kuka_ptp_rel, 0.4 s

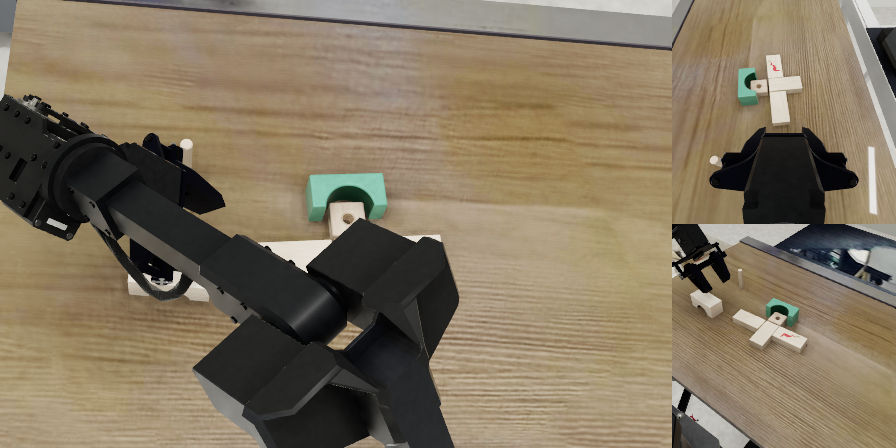R joints 44 35 -5 -29 94 143, 285 169 69, -4 -70 -72, -100 5 1, 40. Camera 0 185 710, 41 -16 -90, -4 -99 15

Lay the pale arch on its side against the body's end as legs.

PTP_REL {A1 1.91, A2 2.25, A3 -1.96, A4 1.44, A5 1.42, A6 3.28}
GRIP(40.3)
